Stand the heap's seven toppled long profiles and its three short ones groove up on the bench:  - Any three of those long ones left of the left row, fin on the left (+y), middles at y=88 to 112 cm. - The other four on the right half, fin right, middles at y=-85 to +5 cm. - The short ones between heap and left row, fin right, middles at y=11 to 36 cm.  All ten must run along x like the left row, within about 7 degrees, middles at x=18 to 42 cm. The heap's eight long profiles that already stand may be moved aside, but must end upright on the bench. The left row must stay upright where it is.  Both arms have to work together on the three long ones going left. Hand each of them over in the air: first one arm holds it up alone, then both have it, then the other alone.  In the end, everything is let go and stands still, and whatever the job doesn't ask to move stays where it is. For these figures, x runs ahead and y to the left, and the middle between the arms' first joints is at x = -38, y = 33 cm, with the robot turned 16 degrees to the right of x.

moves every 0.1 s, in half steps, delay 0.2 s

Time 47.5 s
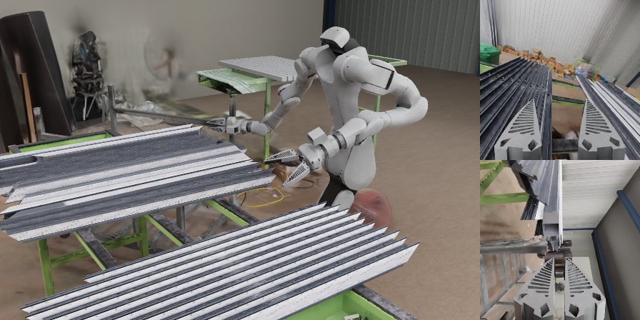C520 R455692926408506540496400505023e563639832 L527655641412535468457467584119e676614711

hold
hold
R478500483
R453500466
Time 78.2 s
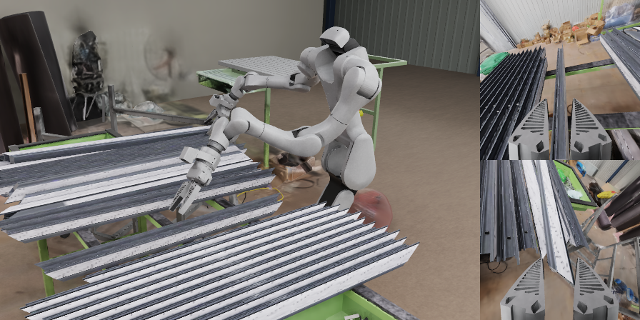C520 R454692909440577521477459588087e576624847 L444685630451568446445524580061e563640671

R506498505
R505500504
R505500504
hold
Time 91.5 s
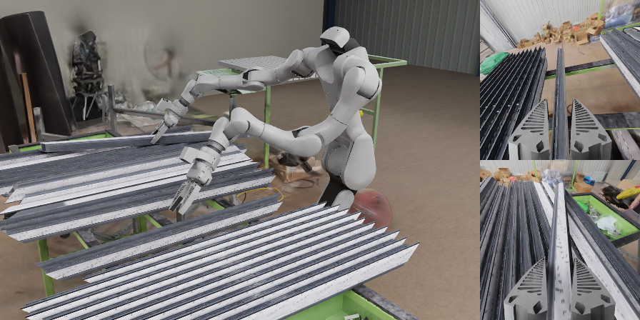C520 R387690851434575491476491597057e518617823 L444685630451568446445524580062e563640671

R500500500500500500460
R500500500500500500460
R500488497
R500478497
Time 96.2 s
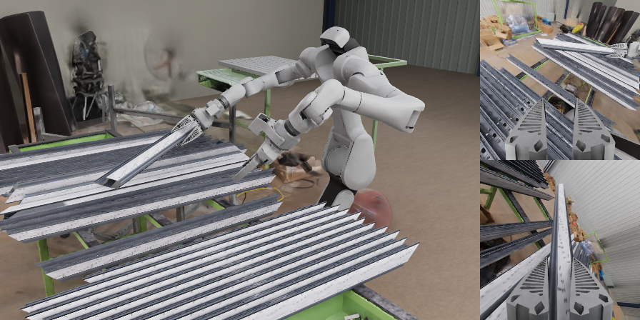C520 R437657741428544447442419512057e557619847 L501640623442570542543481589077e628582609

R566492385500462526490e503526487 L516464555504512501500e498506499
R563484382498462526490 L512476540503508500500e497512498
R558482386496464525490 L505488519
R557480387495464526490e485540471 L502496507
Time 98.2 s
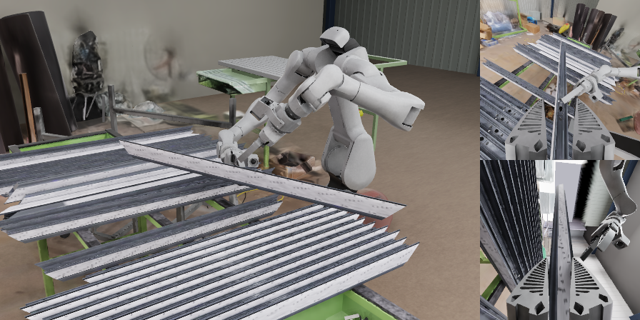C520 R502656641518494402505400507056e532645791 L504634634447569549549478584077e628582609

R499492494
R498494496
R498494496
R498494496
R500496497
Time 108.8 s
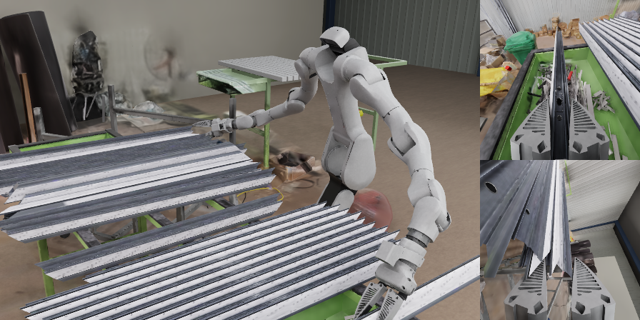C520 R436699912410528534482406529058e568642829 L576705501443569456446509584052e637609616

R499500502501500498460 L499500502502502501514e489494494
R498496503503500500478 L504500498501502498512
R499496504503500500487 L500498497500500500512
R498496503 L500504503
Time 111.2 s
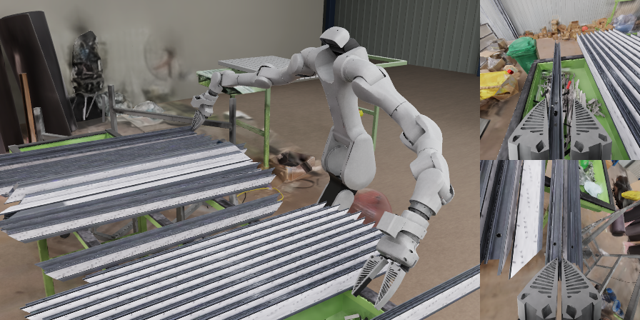C520 R433695917454587519452458577005e527614834 L575684502443569456447509584063e647604618

R498498496
hold
hold
R502504497
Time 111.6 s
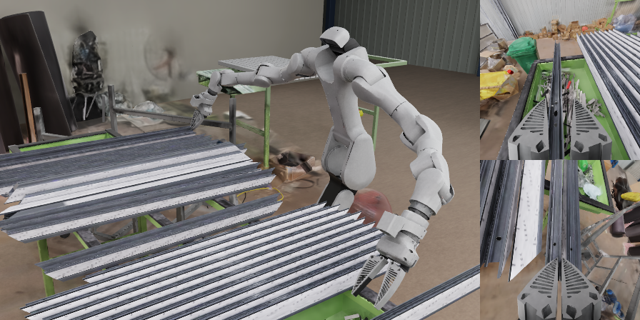C520 R432694917453586518452457577005e527613835 L575684502443569456447509584063e647604618

R501504498
R501504498
R497498498
R496496499
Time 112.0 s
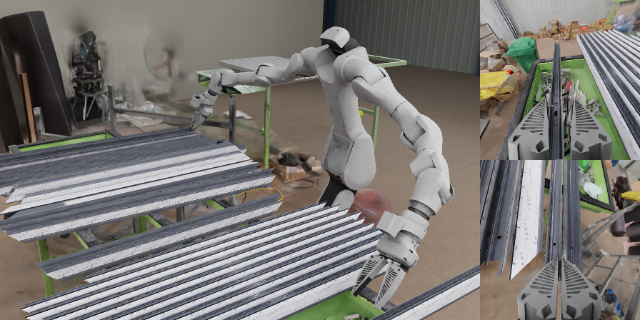C520 R433695917454587518451458577005e527613835 L575684502443569456447509584063e647604618

hold
hold
hold
hold
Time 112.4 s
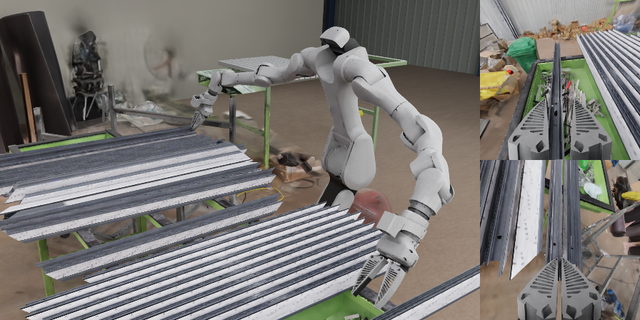C520 R433695917453587518451458577005e527613835 L575684502443569456447509584063e647604618

hold
R498500499500500500531
R498500499500500500531
R500500500500500500524
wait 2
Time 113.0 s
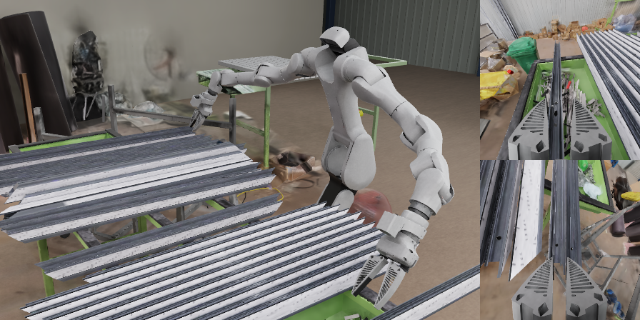C520 R433694917453587518451458577034e527613835 L575684502443569456447509584063e647604618

hold
hold
R519478502
R536456503
R561458512504498495500
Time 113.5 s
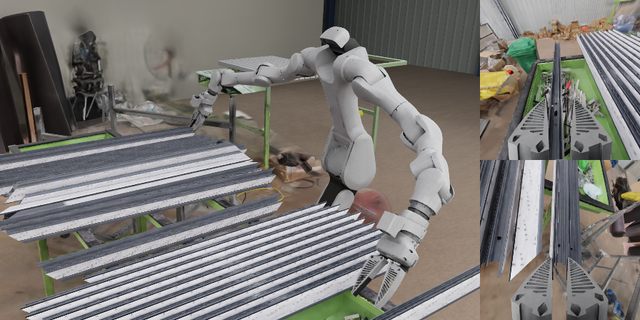C520 R432691916451586517453458577035e531614837 L575684502443569456447509584063e647604618

R569466513503498492500
R554494509506498499500
R539520508508496506500
R547548511513490515500
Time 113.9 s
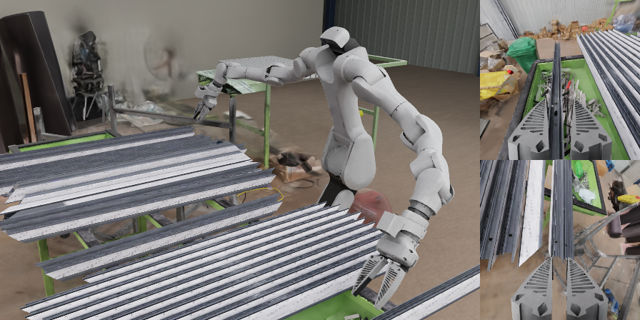C520 R440682918449584519453454575035e549619844 L575684502443569456447509584063e647604618

R550554514520486523500
R564568506525484530500
R566566500529482535500
R564562489529480538500e617550459
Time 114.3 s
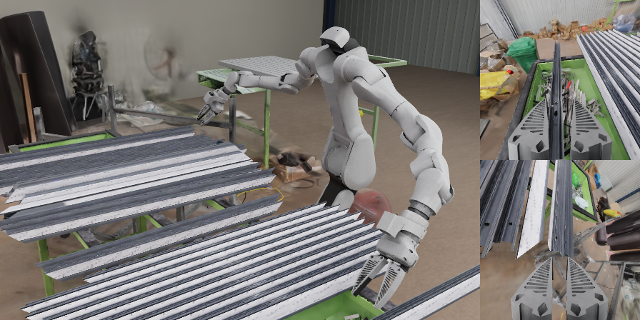C520 R447689920431568525457434562035e568629841 L575684502443569456447509584063e647604618

R559554482531480539500e584534464
R553550470533480536500
R544542463533480536500
R529530462528482532500
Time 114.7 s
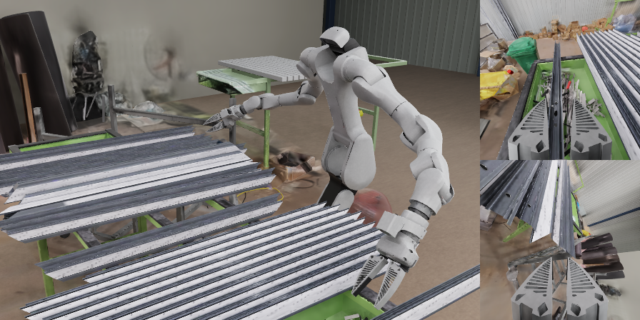C520 R456697916412539527472411537035e580637835 L575684502443569456447509584063e647604618

R517520462522484527500
R505506474517488521500
R499500484512494514500
R494494495507498508500e452498496
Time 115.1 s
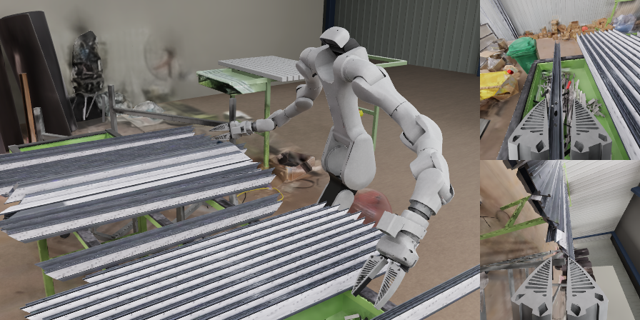C520 R460702909404519522485403520035e574639833 L575684502443569456447509584063e647604618

R492496497
R496498499
hold
R497502498
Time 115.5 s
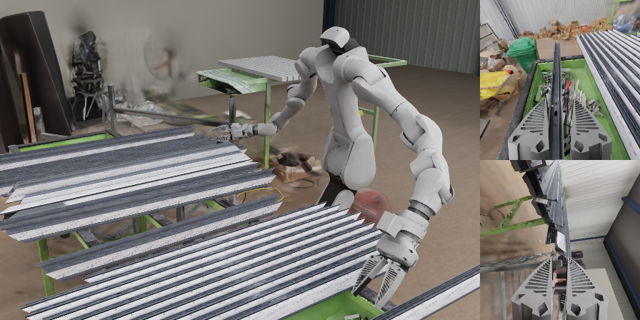C520 R460701909404516522488403519035e567639832 L575684502443569456447509584063e647604618

R498502496
hold
hold
R503504502
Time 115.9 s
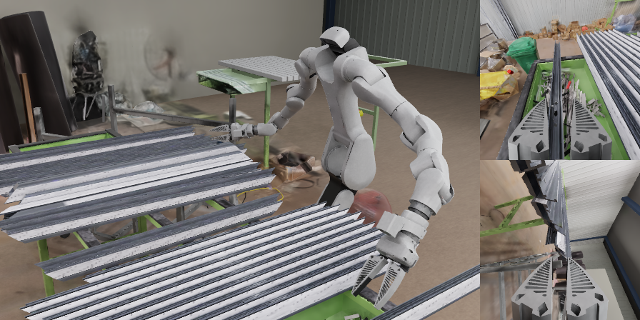C520 R459701909404516521488402518035e567639832 L575684502443569456447509584063e647604618

R503504502
hold
hold
hold
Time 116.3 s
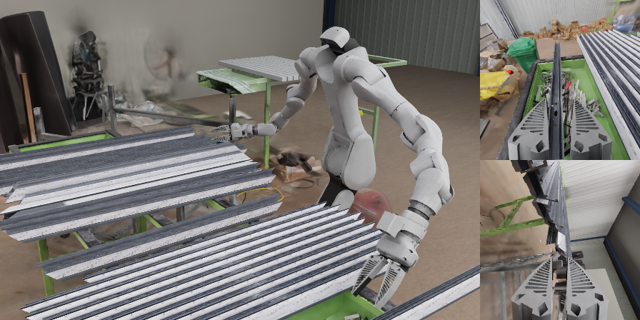C520 R459701909404517522487403518035e568640832 L575684502443569456447509584063e647604618

R473498482500500500505
R448500465500500500505
R450500464
R453502469
R463498479
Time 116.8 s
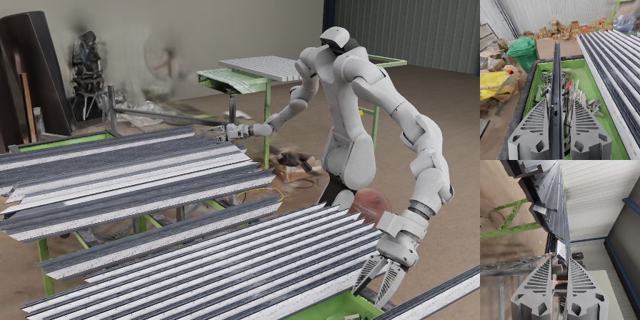C520 R451702903404517520487403518039e571641830 L575684502443569456447509584063e647604618

R471496485
R482496491
R489496494
R495496496499500502461
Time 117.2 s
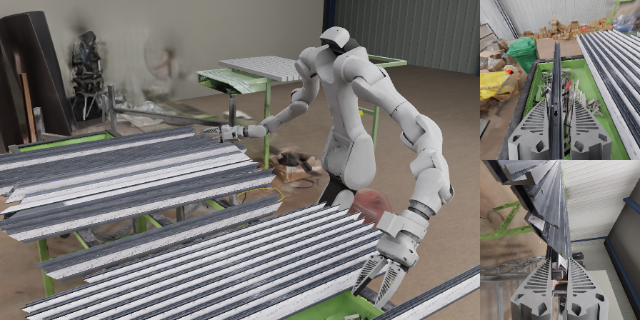C520 R446701900404517522487402518039e572643828 L575684502443569456447509584063e647604618

R498496496499500502461
R501496496499500502481
R504498495
R504498498
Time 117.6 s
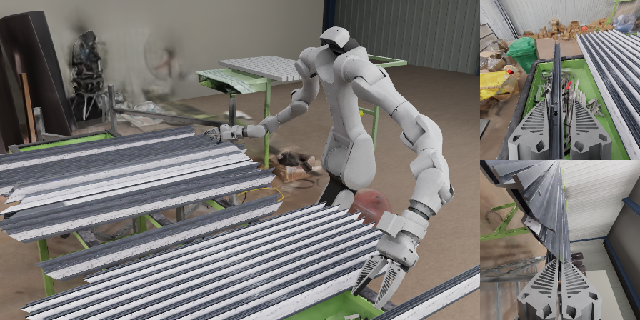C520 R445701899404516521488402518005e572643828 L575684502443569456447509584063e647604618

R503498502
R501496506494502495496
R499494507490504490496
R500492510485508483496
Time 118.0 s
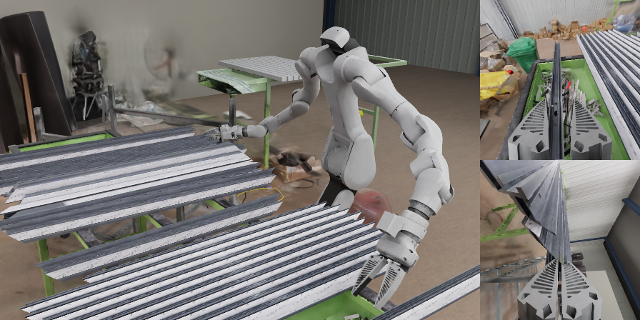C520 R445700899404519521485403521005e576643828 L575684502443569456447509584063e647604618

R499490514480512477496
R497486518475514470496
R495486519471516465496
R494486521469516461496
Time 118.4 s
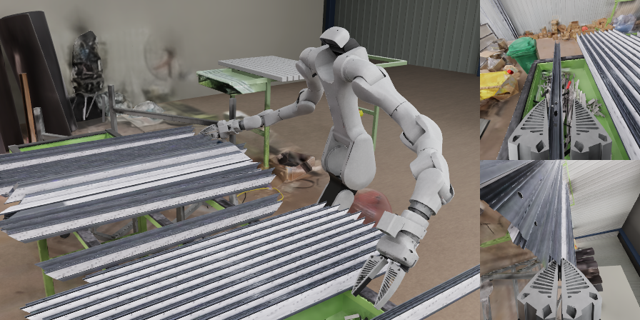C520 R443698901411539524471412537005e580642830 L575684502443569456447509584063e647604618

R493486522469516461495e461468543
R492488524468516463495e435460548
R489490524468518463495
R488494526469518461495
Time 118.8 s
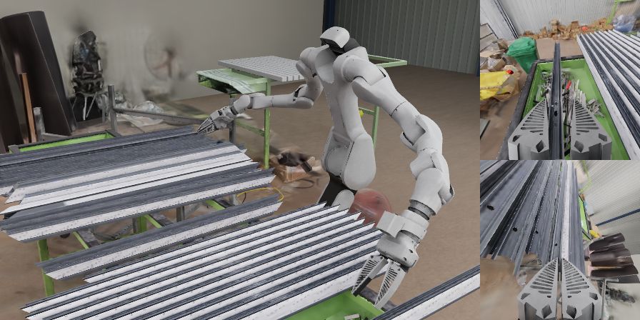C520 R442696904428567520455433559006e570635836 L575684502443569456447509584063e647604618

R486494525469518461495
R487490520472516468495
R483480519477514474495
R483480515482510484495
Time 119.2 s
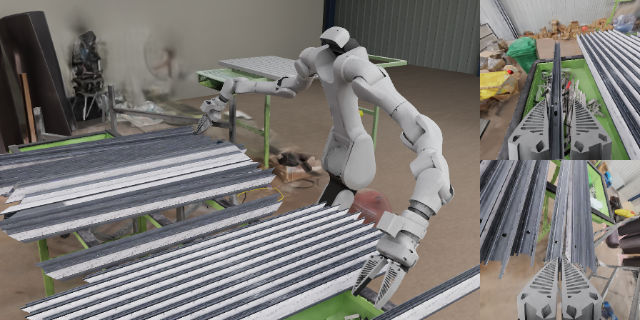C520 R441698908451586511447460575006e548624839 L575684502443569456447509584063e647604618

R480472513486510492495
R482478507491506498495
R484480501496504502495
R488490496e497496500
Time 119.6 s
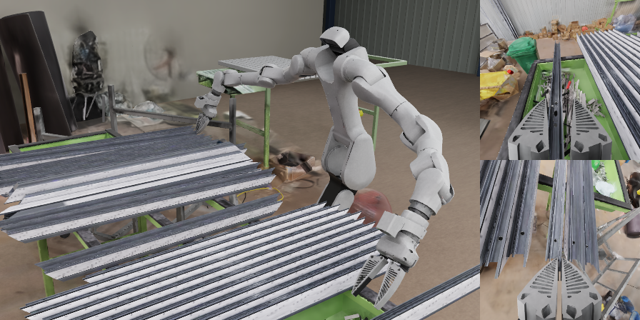C520 R440697910458590507448470580005e531614837 L575684502443569456447509584063e647604618

R495498496
R498500496
hold
hold
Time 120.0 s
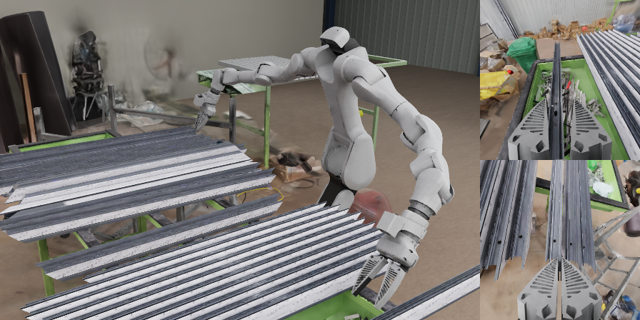C520 R439696910457590507448469580005e528612836 L575684502443569456447509584063e647604618

hold
hold
hold
hold
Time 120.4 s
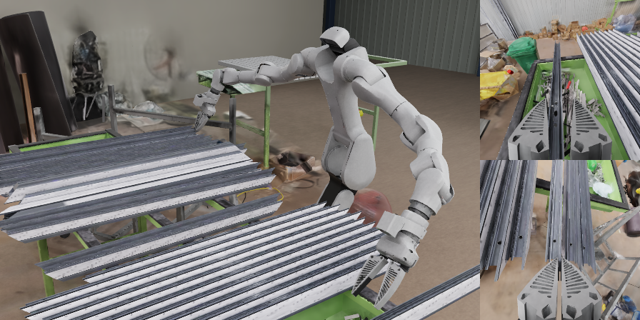C520 R439696910457590507448469580005e528612836 L575684502443569456447509584063e647604618

R500500500499500502531
R500500500499500502531
R502500501500500500523
hold
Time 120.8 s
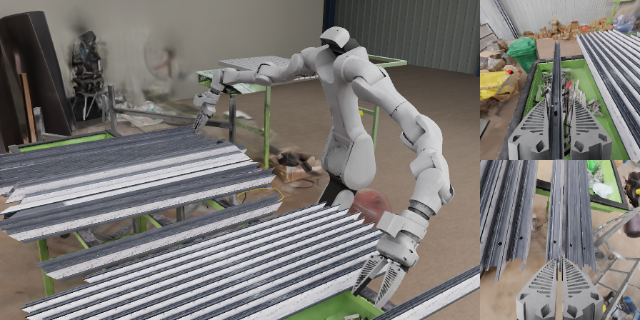C520 R438695909457590506448469580032e528612836 L575684502443569456447509584063e647604618

hold
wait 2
R518478506
R535456510
R555454514
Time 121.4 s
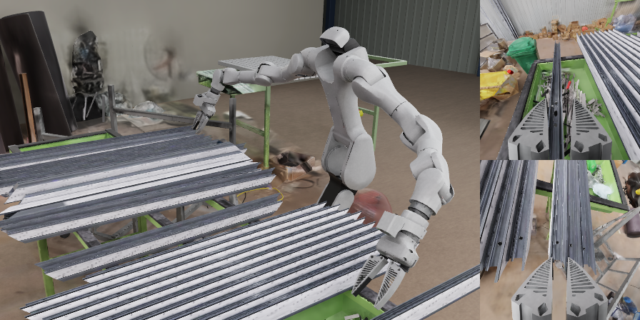C520 R438693909455589506449469581034e532612838 L575684502443569456447509584063e647604618

R562462515503498492500
R535478494501498496534
R507494475497498498534
R483494444493500499520e524500511
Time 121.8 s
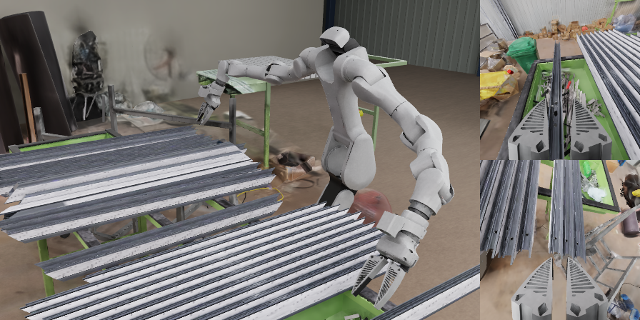C520 R446683911456590506449469580056e544613845 L575684502443569456447509584063e647604618

R469484423492500504500e526498512
R465480408493498502500
R458478391488498503500
R449476380486498505500
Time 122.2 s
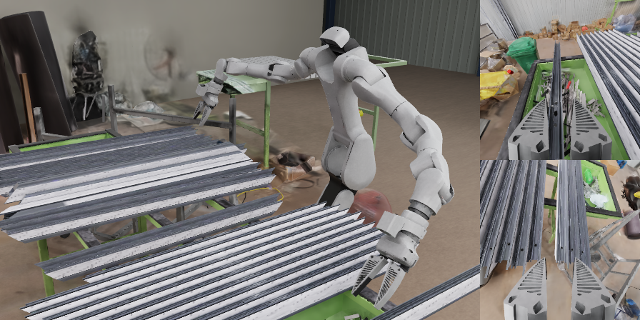C520 R440680898454589502449472582067e547614846 L575684502443569456447509584063e647604618

R445476374485498506500
R444476373487498507500e494498498
R441476376487498507500e488496496
R448482381491498505500
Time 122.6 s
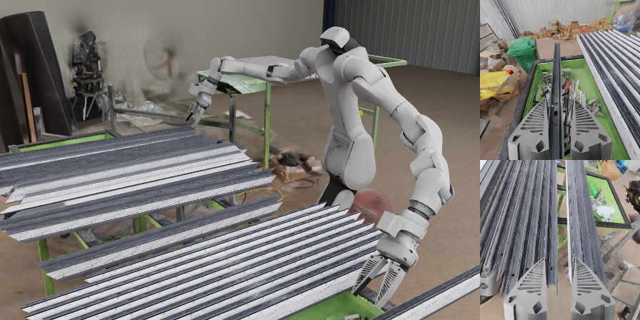C520 R430675873451587492449479584067e546615845 L575684502443569456447509584063e647604618

R442478379488498509500
R440478375485498509500
R440480375485498509500
R438480371487498510500
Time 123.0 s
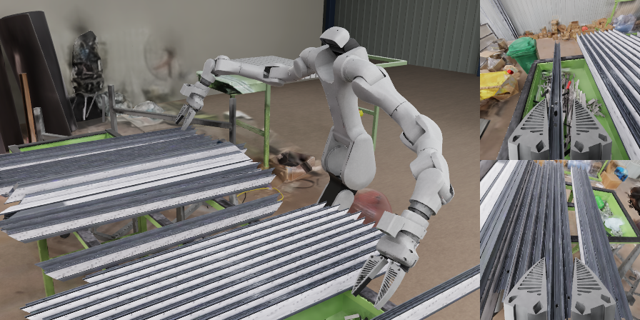C520 R419673847448584485449484584067e541618841 L575684502443569456447509584063e647604618

R438482371487498510500
R439486370485498509500
R437488368484498511500
R437490368484498511500
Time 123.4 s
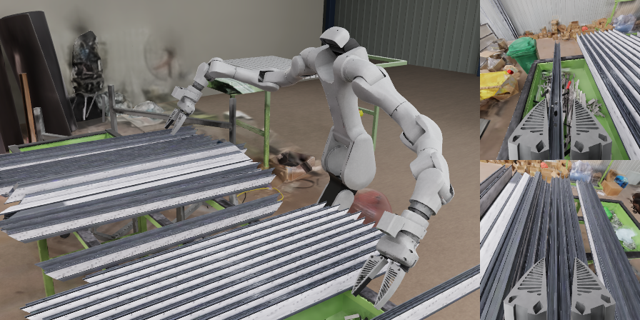C520 R408672824444580478449488585067e534623833 L575684502443569456447509584063e647604618

R439496367485496509500
R440498365487496510500
R439500370487498510500
R442508369487498510500
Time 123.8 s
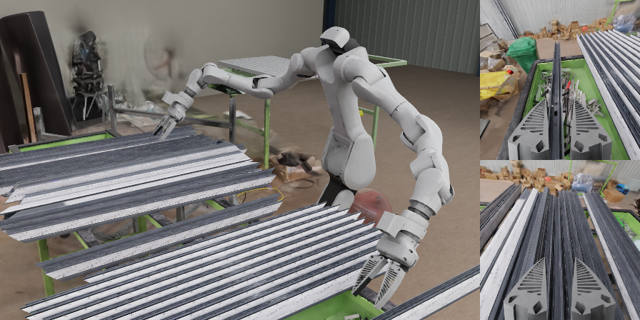C520 R399673802440575471448491585067e527628822 L575684502443569456447509584063e647604618

R441510371487496510500e473518431
R448510384490496510500e476512439
R454506399491496508500
R466504423492498507500
